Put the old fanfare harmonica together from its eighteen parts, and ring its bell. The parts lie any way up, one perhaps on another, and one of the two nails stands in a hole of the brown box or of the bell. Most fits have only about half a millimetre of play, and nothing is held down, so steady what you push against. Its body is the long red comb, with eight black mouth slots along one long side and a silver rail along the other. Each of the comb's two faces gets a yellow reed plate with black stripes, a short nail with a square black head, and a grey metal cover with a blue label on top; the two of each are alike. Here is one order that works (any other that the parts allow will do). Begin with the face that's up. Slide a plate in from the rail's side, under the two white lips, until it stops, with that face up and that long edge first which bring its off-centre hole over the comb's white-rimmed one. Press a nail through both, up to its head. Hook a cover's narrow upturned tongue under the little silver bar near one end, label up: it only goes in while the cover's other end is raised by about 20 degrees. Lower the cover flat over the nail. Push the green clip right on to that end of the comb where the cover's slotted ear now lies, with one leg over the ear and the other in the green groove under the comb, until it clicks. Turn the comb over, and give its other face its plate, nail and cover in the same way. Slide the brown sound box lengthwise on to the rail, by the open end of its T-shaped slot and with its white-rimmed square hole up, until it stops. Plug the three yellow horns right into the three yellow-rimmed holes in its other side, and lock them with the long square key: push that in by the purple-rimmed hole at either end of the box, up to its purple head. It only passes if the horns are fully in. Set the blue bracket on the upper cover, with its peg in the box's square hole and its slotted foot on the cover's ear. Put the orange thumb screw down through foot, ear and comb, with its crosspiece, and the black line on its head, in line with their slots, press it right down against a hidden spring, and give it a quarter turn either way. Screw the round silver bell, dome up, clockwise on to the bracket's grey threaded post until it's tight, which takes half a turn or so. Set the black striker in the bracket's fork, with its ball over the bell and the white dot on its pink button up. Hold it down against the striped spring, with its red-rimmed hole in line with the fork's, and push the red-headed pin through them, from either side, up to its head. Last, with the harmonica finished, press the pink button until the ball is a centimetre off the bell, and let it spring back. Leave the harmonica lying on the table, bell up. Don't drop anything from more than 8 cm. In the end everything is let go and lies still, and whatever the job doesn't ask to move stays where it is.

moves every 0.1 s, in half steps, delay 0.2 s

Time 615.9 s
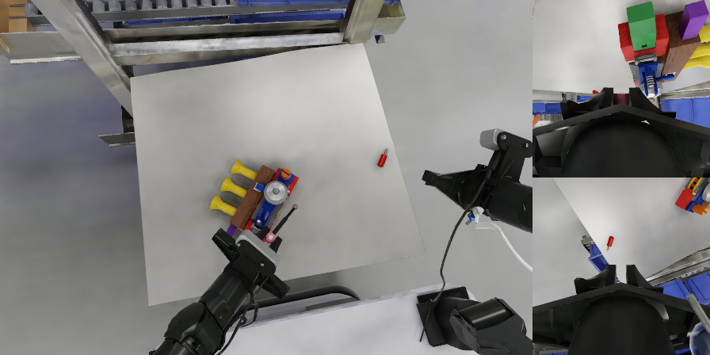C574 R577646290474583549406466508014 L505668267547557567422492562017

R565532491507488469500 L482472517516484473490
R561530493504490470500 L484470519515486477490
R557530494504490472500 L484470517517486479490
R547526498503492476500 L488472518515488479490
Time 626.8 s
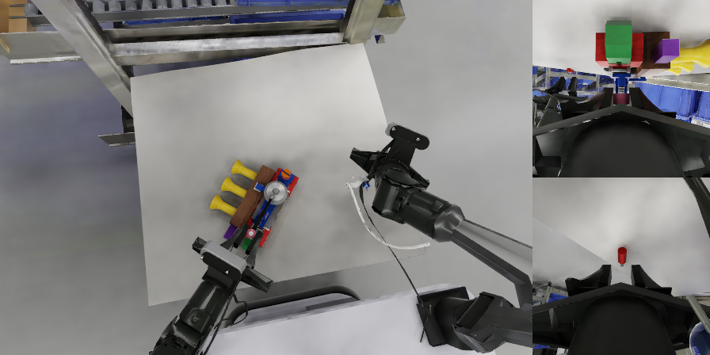C574 R569681312526579555410501543027 L496671270545539581412502548018

R499528506
R501530506
R501530506
R501528506
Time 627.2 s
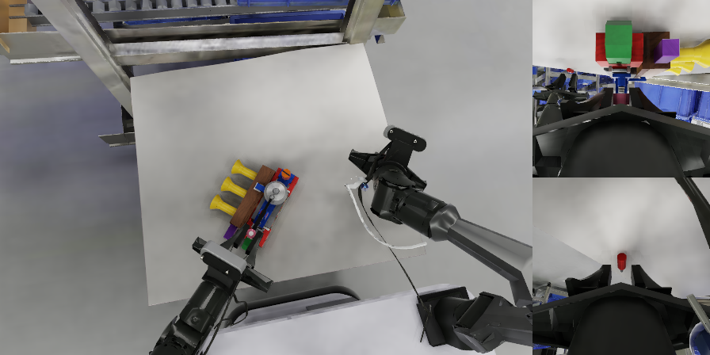C574 R569683312526579555409501542027 L496671270545539581412502548018

R501522504
R501518504
R500514502
R500514502
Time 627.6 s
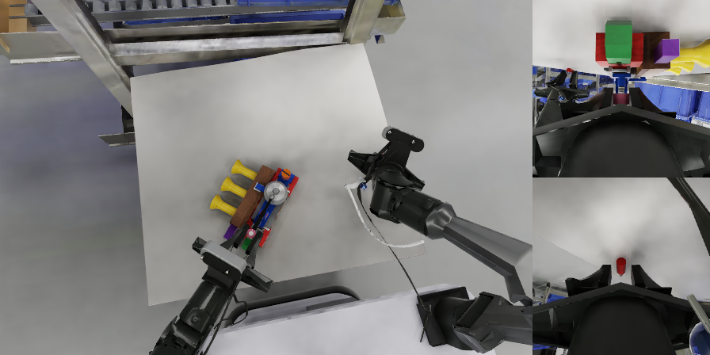C574 R569685313526579555409501542027 L496671270545539581412502548018

R500514502
R500514500
R500510500
R500506500
hold
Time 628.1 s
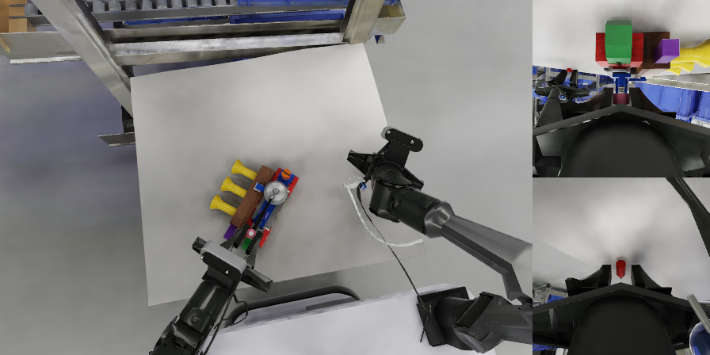C574 R569686313526580555409501542027 L496671270545539581412502548018

hold
hold
hold
R500500498502498500473
R498500498502498500473
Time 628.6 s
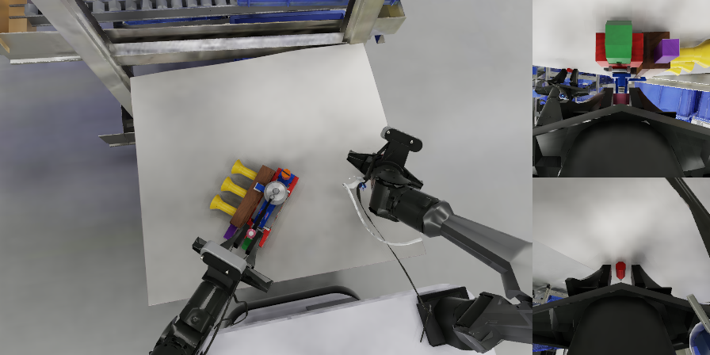C574 R569687313526580554409501542027 L496671270545539581412502548018

R498500498500498500487
R498500498500500500489
R498500498500500500489
R498500498500500500489
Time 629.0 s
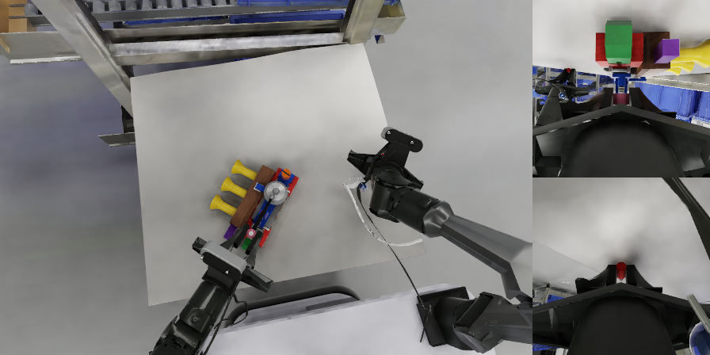C574 R569687313526580555409500542012 L496671270545539581412502548018

hold
R493466494500496500490
R487434493498492502490
R466426485496478501490
R449430479493466503490
R437448470491456502490
R431458469491452502490
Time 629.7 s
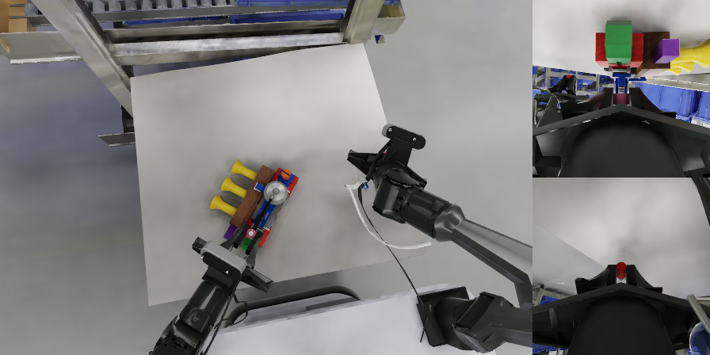C574 R565679310520582554406500534012 L496671270545539581412502548018

R427464468495452505490
R425466470497452505490
R421468469498450508490
R417468468498448510490
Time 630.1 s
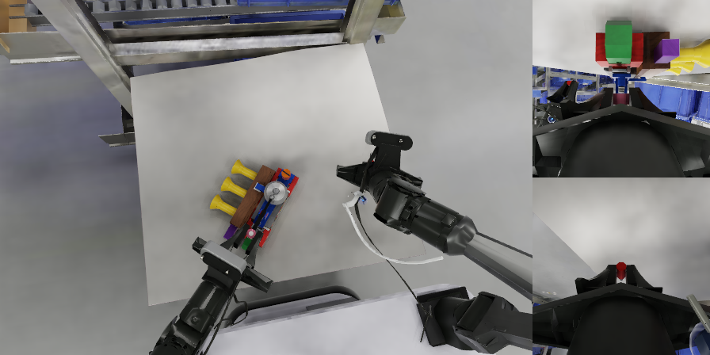C574 R556676304508585552401503510012 L496671270545539581412502548018

R415468468500448510490
R413468467501448513490
R411466465503448513490
R409466464503446515490
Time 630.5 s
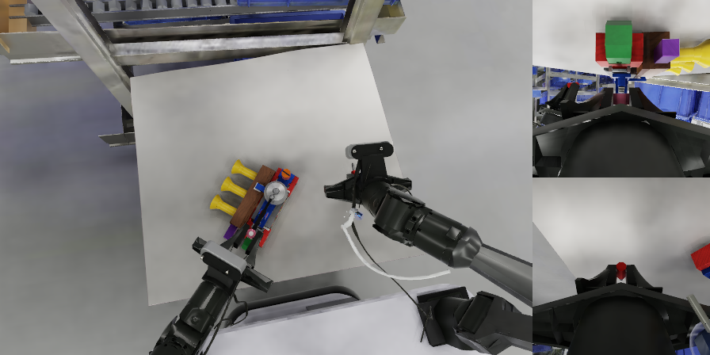C574 R547674297495587548401503484012 L496671270545539581412502548018

R410464460505446515490
R410464460507446516490
R411462458508448518490
R409462456508448518490
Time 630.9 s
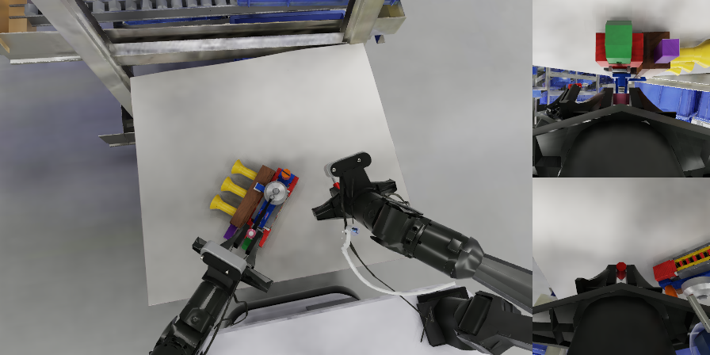C574 R537673290482588544410502457012 L496671270545539581412502548018

R410462454508448520490
R412460453508448520490
R429462470508464520490
R432462473508468520490
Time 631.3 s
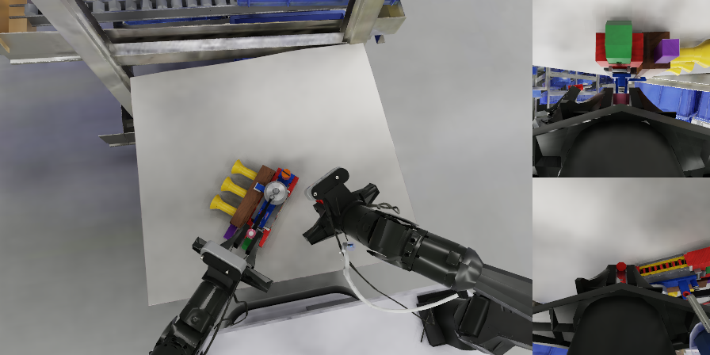C574 R529672282470588537425502434012 L496671270545539581412502548018

R432460473508470522490
R430460473508470522490
R439460481508478522490
R442460486507482524490
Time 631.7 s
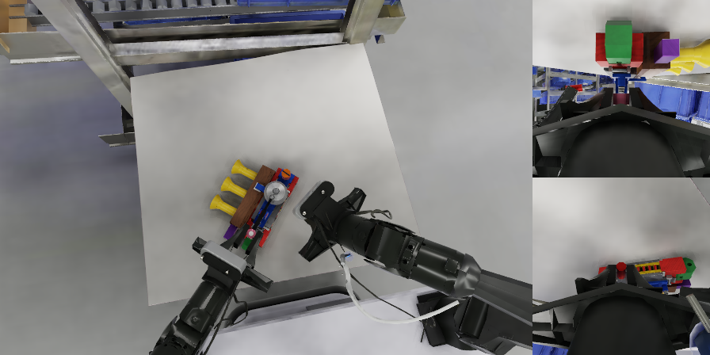C574 R524672277464587533437503423012 L496671270545539581412502548018

R446462486505484524490
R446462486505484524490
R450464487506486522490
R450464487506486522490
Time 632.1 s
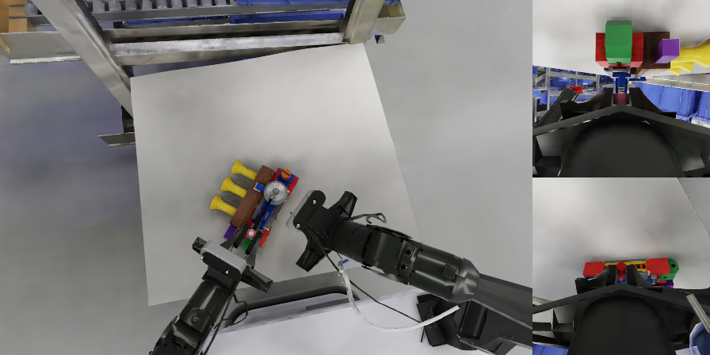C574 R521671274460587530444503418012 L496671270545539581412502548018

R450464487504486521490
R449466489504486521490
R452466494503490523490
R455464499503494523490
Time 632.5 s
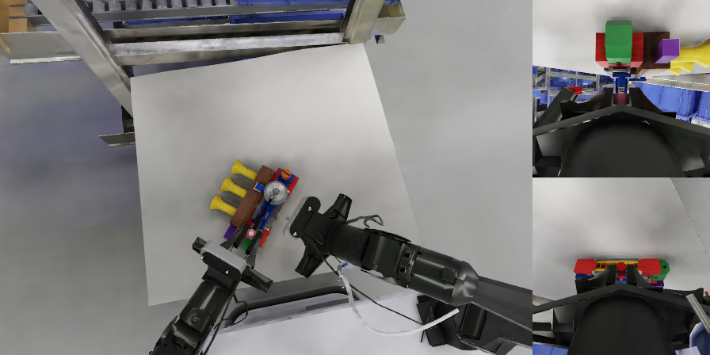C574 R519671271458586528450504414012 L496671270545539581412502548018

R459466501501498523490
R461466502502500521490
R461466502502500521490
R461466502502500521490
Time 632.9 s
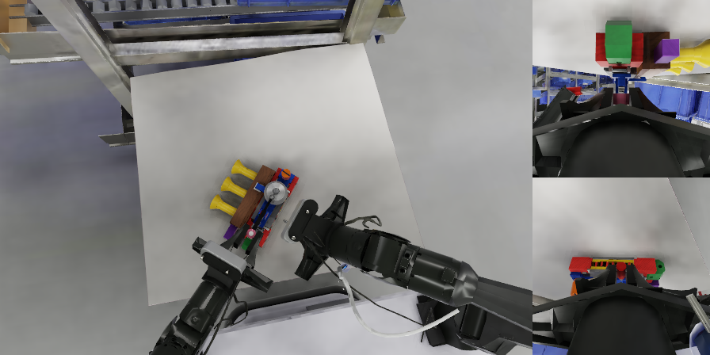C574 R518671271457586527451503413012 L496671270545539581412502548018

R467470503502500519490
R477480503501500513490
R487488501500500508490
R494494501
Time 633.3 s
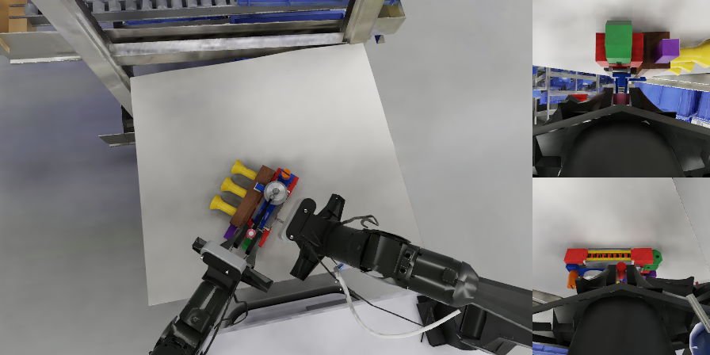C574 R514668271451582528451501413012 L496671270545539581412502548018

R498496502
R500498502
hold
hold
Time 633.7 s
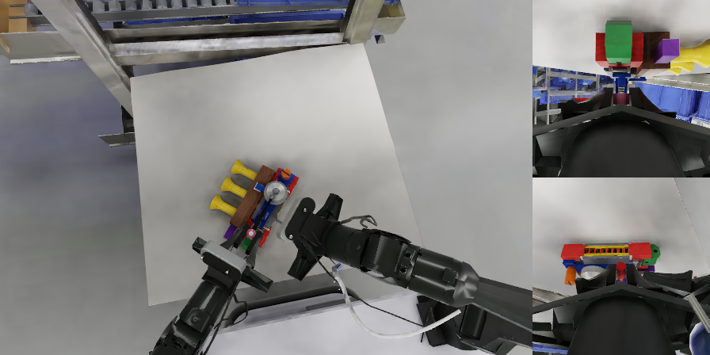C574 R513667271449582528451499413012 L496671270545539581412502548018

R495504503
R493508505
R490512508
R490516508
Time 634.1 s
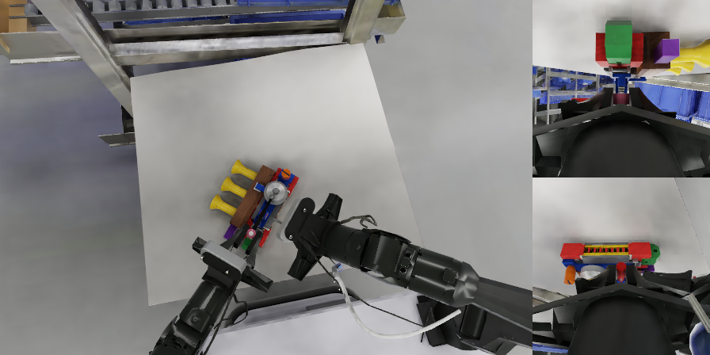C574 R513667271449581528452500412012 L496671270545539581412502548018

R490516510
R487512512
R492508510
R496506507
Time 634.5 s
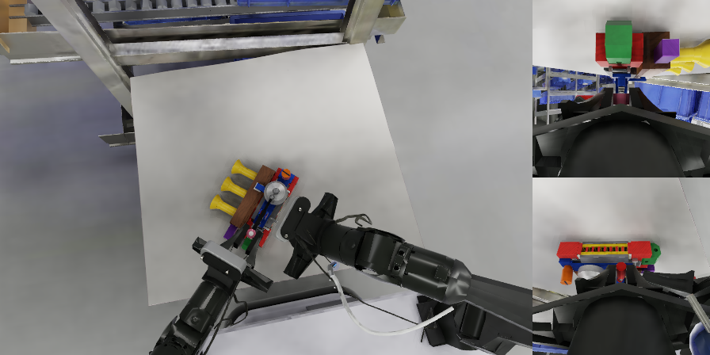C574 R511668272448581528452500412012 L496671270545539581412502548018

R501506506
R503506507
R503506507
R501506506
R501504504
hold
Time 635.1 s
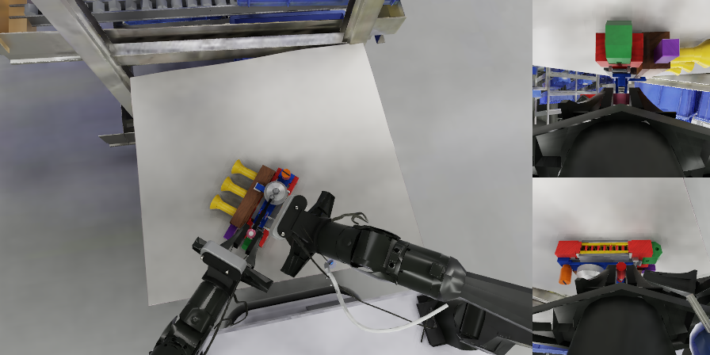C574 R510669272449581528452500412012 L496671270545539581412502548018

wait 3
R500502500
R498502502
R495502503
R493500505
R491500504
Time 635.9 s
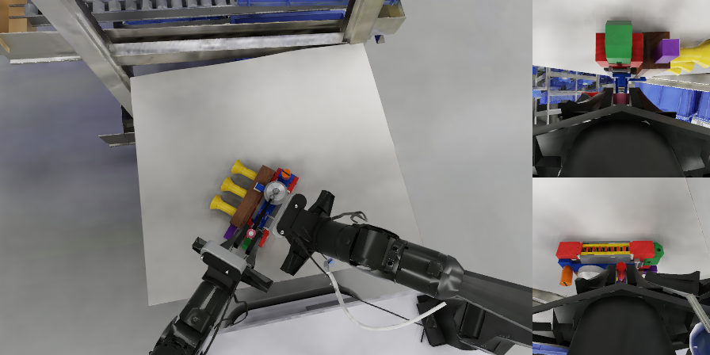C574 R510669273449582528452500412012 L496671270545539581412502548018

R491500504
R491500504
R491498506
R495498505
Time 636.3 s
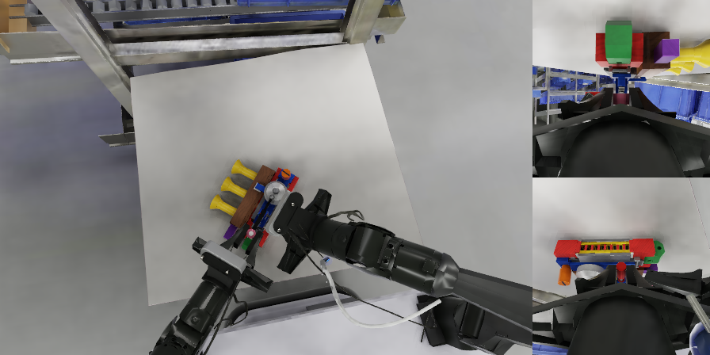C574 R508669274449581528452499413012 L496671270545539581412502548018

hold
hold
hold
R497498503
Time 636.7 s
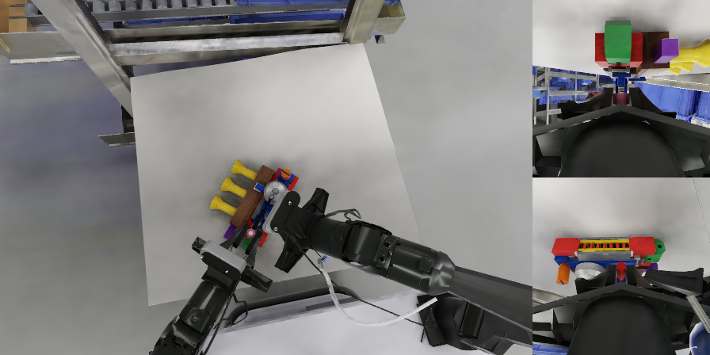C574 R508669274449581527452499412012 L496671270545539581412502547018

R492498507
R490498508
R490498508
R490498508
R490498508
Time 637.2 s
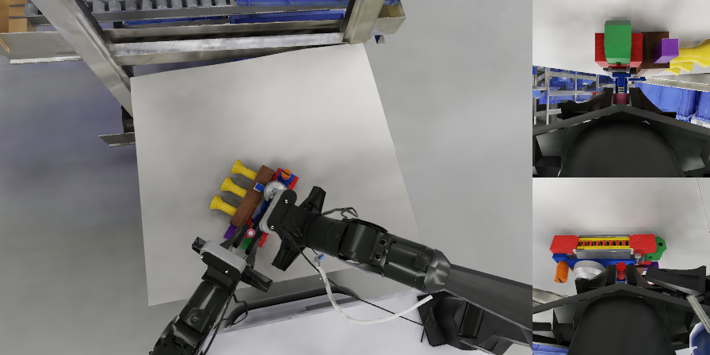C574 R506669275449581527452499412012 L496671270545539581412502547018

R492498507
R495498505
R497498505
R497498505
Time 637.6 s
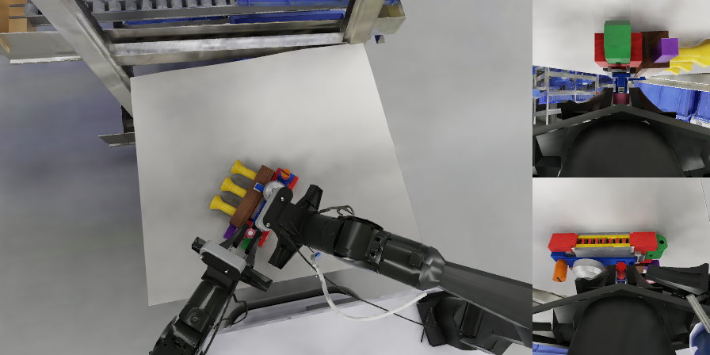C574 R505669275450582527452499412012 L496671270544538581412502547018

R497500505
R497500503
R497500503
R497500503
R497498503
R497498503
R497498503
R497500503
R497498503
R495500505
R493500505
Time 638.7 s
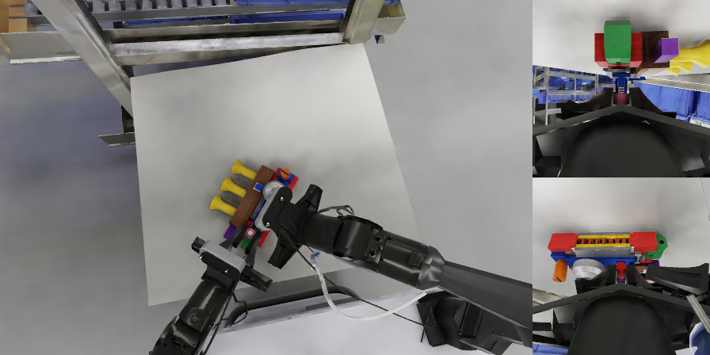C574 R505669275450582527452499412012 L496671270544538581412503547018

R493500505
R495498505
R495498503
R495500503
R495500503
R495498503
R495498503
R495500503
R495500503
R495500503
R495498503
R495498503
R495500503
R498498502502500500520 L502500500500500500520
R500498498502500500520 L502500500500500500520
R500500498502500500516 L500498502500498500516
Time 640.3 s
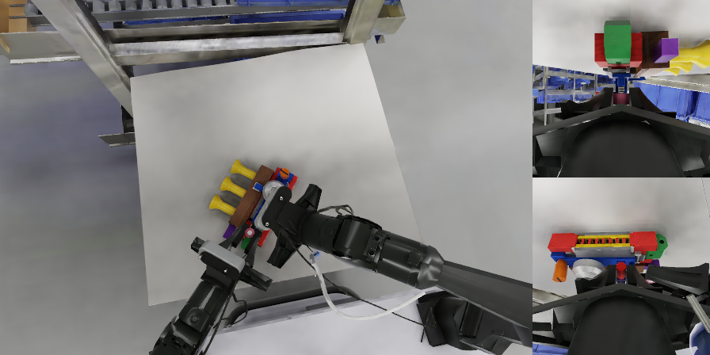C574 R504669276449582527452499412016 L496671270544539581412503547020

R508500490 L492494509500494498500
R511502486 L492492510501494496500
R511504486497500495500 L492490510501494496500
R511504486497500495500 L494490509501494496500
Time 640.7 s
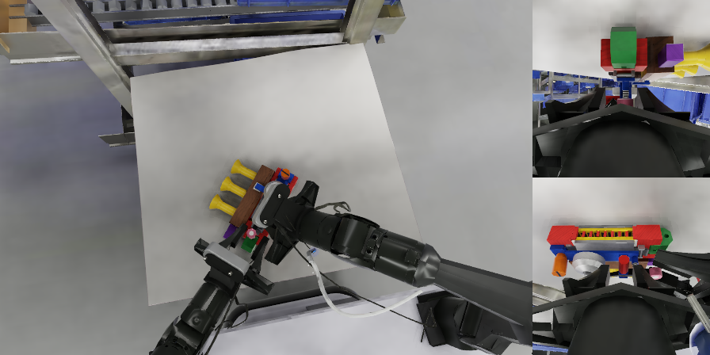C574 R503669278447580529452501412032 L497672269545541579413501549036

R512504484497500495500 L496492507
R511504486497500495500 L496492507
R511504486497500495500 L499492504
R510502490 L502494502
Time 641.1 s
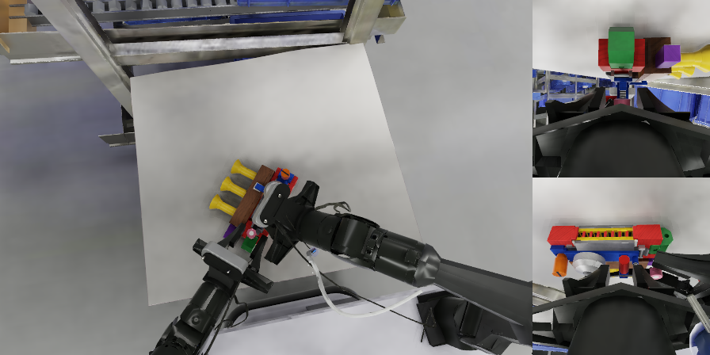C574 R503669278448580529451500413032 L496672269544540580412503547036

R508500493 L502496502
R503498497
hold
hold
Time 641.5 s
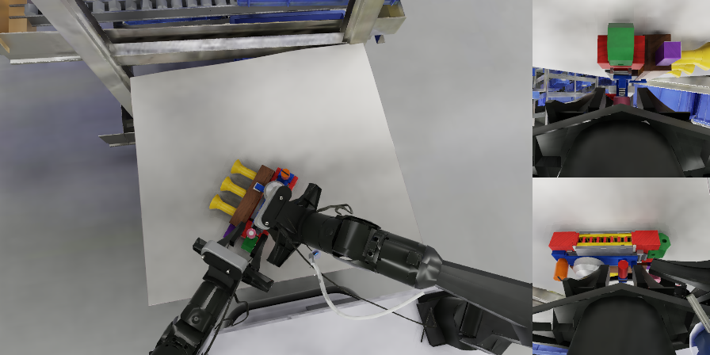C574 R505669276449581528451500413032 L496671270544540580412503547036

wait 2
R507476497 L491476486
R516454493 L480452471
R535444508500506500500 L472436486499496506500
R548444526500512500500 L472434508497492514500
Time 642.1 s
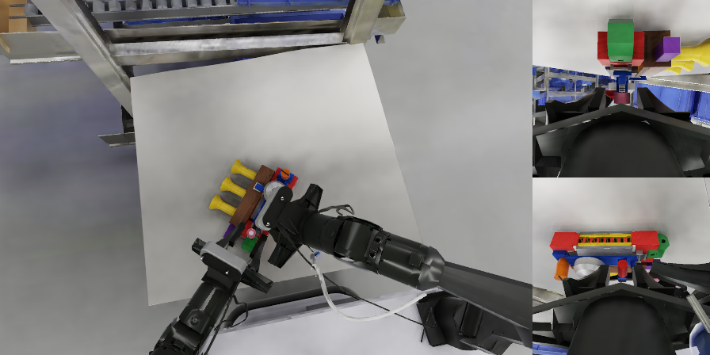C574 R506667276450582528451500413032 L495667268544538581412503547036

R550456535500514500500 L475442521494492517500
R558466543500516500500 L484466519488496518500
R564472544500518500500 L491490512478500518500
R568478543500518500500 L496504509473504519500
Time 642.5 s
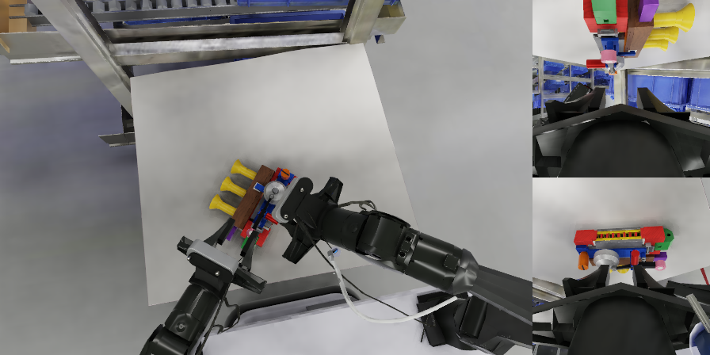C574 R514659279452582532445501416032 L492656271539542582410497544036

R575486541498520498500 L501518504472506517500
R578492539497520497500 L508530502470510516500
R576494537497520497500 L511536498469512512500
R579496533497520497500 L513542495469512512500
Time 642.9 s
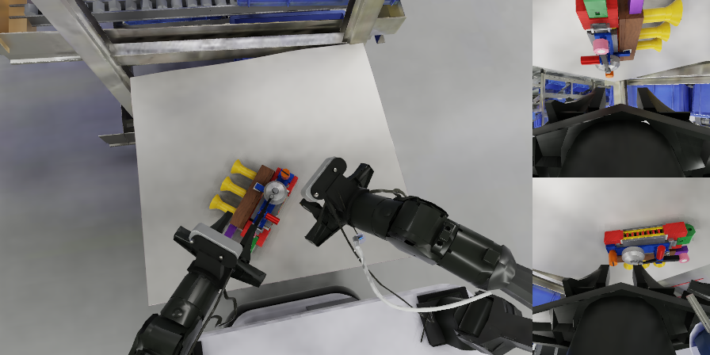C574 R526654286456581538436501423032 L492655272537555575412495547036

R579496531497520497500 L516546491467514509500
R580498529497520497500 L517548489468512507500
R581502523496522499500 L510538490476508505500
R582504519496522499500 L506526489483504503500
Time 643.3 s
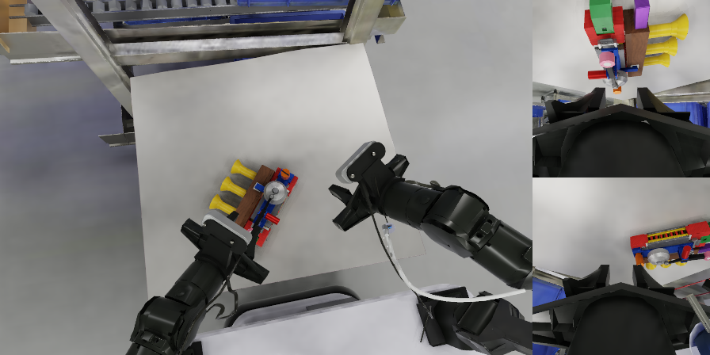C574 R540651291461581543427501431032 L494660272538567564416497554036

R580506517497522497500 L502518490490502500500
R581506513495522497500 L502514492490500500500
R584508510495524497500 L502514492490500500500
R582510507495522497500 L502514492490500500500
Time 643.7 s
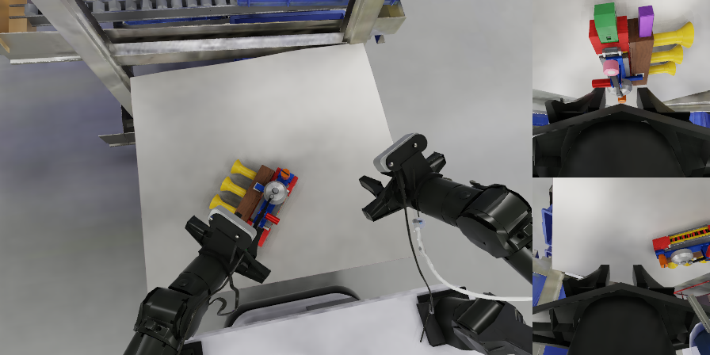C574 R554650294466581548419501442032 L494661272539569561417497556036

R584514501494524499500 L502512492494500501500
R582516497494524499500 L501508494
R581518495492524498500 L500504498
R580520490492526498500 L500504498
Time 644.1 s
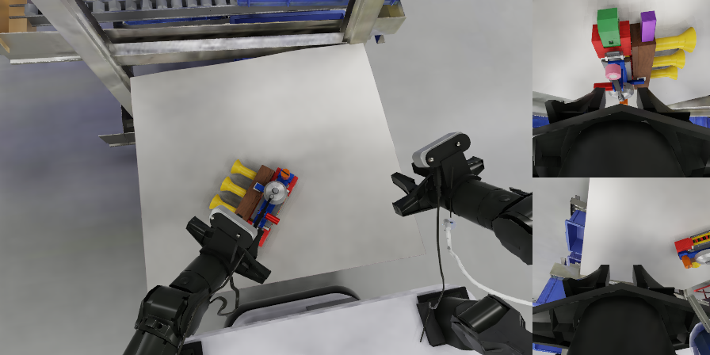C574 R569649294474581553411502454032 L494663271539571559417499555036

R579522484492526498500 L500504498
R577524484492526498500 L500504498
R572526481492526498500
R562526478492524500500
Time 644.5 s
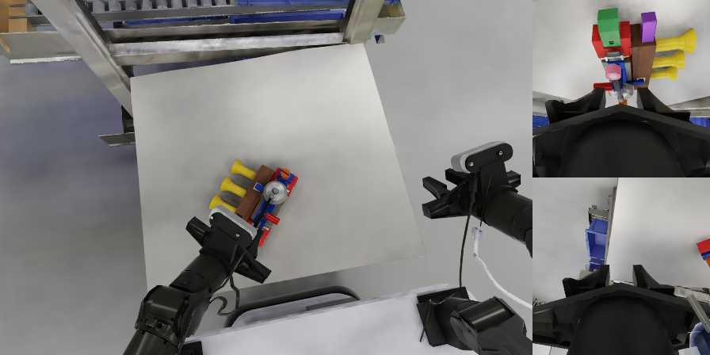C574 R583649291483580557405502468032 L494663271538571559417499555036

R553526481490520500500
R542524484490516500500
R526524493490510500500
R519524496489508502500
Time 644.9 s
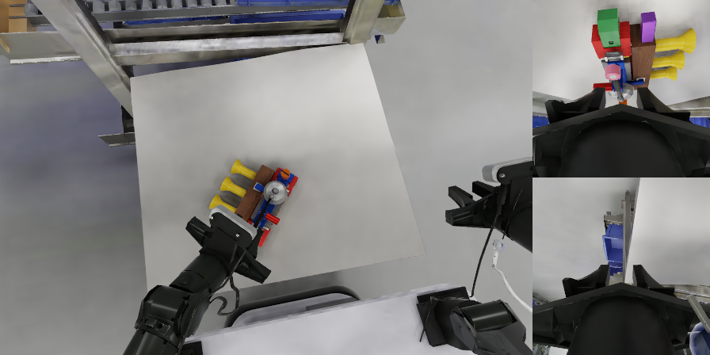C574 R593650286490580559402502481032 L494663271538571559417499555036

R515524495489508502500
R515524495489508502500
R513522497491508502500
R513522499491506502500
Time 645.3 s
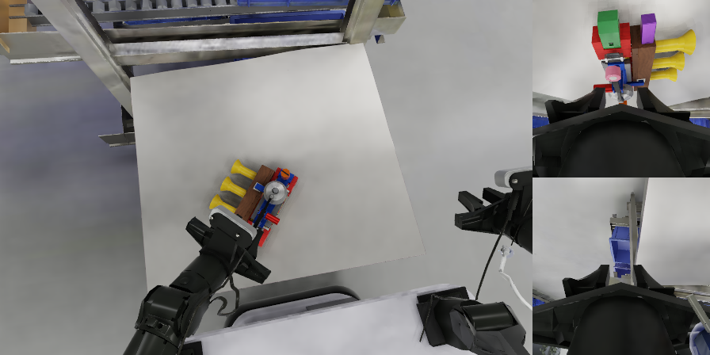C574 R596651284493580559401502486032 L494663271538571559417499555036

R511522498489506502500
R511522498489506502500
R506522501489504502500
R503522505489502502500
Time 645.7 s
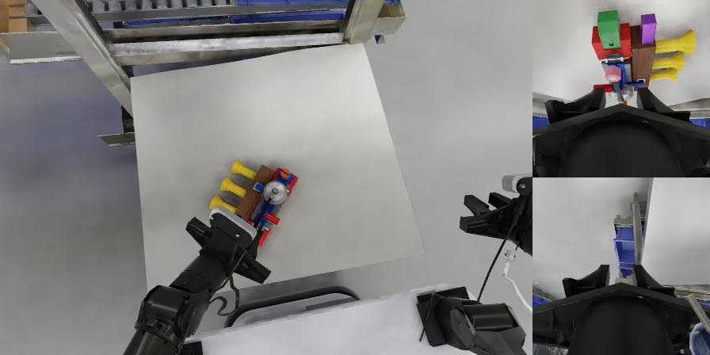C574 R599651283495580559401502490032 L494663271538571559417499555036

R498520508489500502500
R496520507489500502500
R496520507489500502500
R496520507489500502500
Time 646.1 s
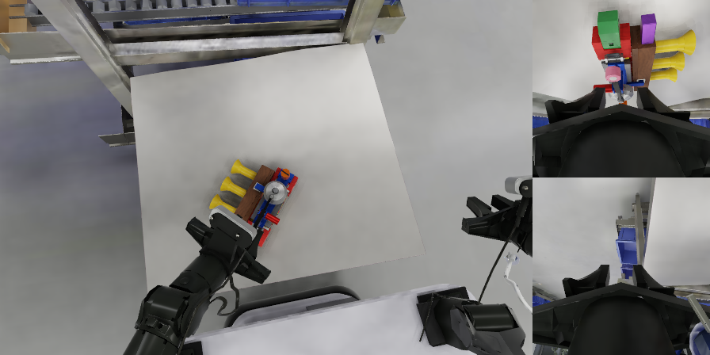C574 R600651282496580559400502491032 L494663271538571559417499555036

R496516507491500502500
R497512505494500501500
R497508503
R500504502
hold
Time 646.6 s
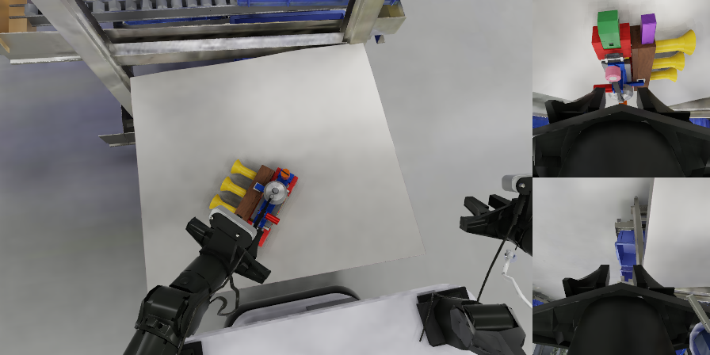C574 R599653283495582557400501491032 L494663271538571559417499555036

hold
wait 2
L519480525496504501494
L541462550491508502494
L551452566489510504500
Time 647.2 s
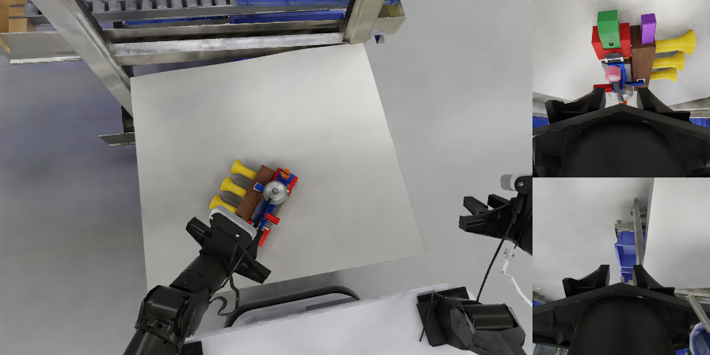C574 R599653283495582557400501491032 L495663272538572558417499556034

L549454568487508505500
L545460565486508507500
L530470543491504504500
L528478543491504504500
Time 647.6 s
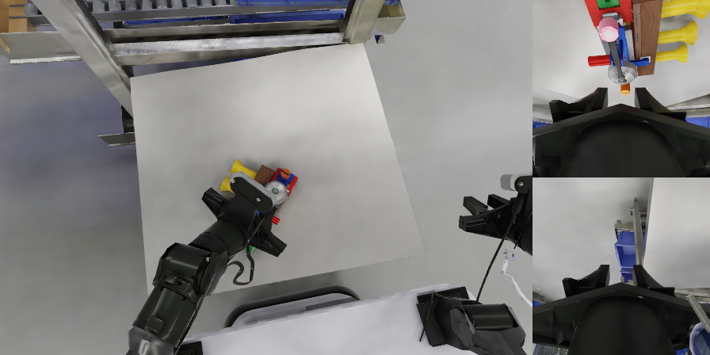C574 R599653283495582557400501491032 L503657284538577551420501560031

L528482543492502507500
L531482546492502507500
L527480538495500505500
L517478524495500503500
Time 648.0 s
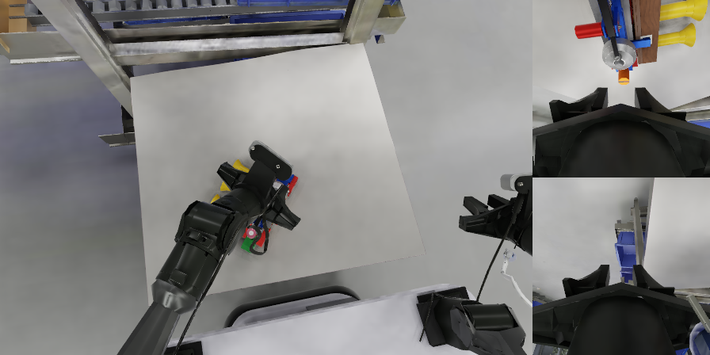C574 R599653283496582557400501491032 L508658293536581546421501561031

L509484514
L505490505
L503490503
L505488503
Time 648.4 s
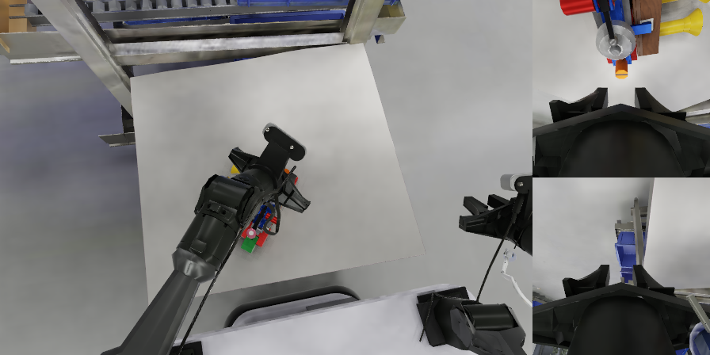C574 R599653283496582557400501491032 L510660297534584543421501561031

L505486503
L505484503
L505484503504500499500
L504482501
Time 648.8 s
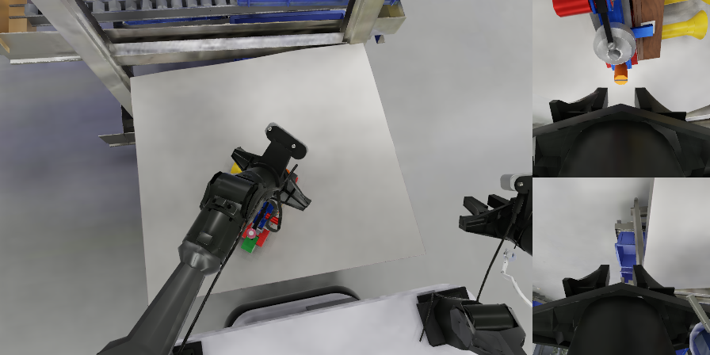C574 R599653283496582557400501491032 L511663299533584542421501561031

L502478498
L500470498507500497500
L500466498507500497500
L500466498507500497500
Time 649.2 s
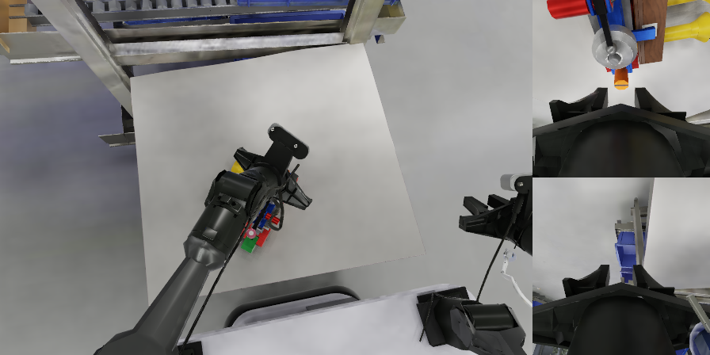C574 R599653283496582557400501491032 L512665299533585541421501561031

L498466498507500497500
L498468498505500497500
L498474498
L498484498
